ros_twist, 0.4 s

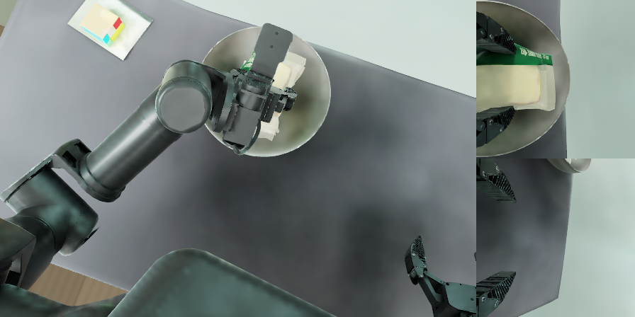R 259 -345 183, 79 12 -60, 16 -99 1, 105. L 433 75 170, 53 -2 -85, -4 -100 -1, 77. Camera 155 31 947, 15 5 -99, 34 -94 0

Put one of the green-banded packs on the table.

right_twist: {linear: {x: 0.000, y: 0.000, z: 0.000}, angular: {x: 0.00, y: 0.00, z: 0.00}}
right_gripper: {position: 0.105}
left_twist: {linear: {x: 0.001, y: 0.000, z: 0.066}, angular: {x: 0.00, y: -0.01, z: 0.00}}
left_gripper: {position: 0.075}
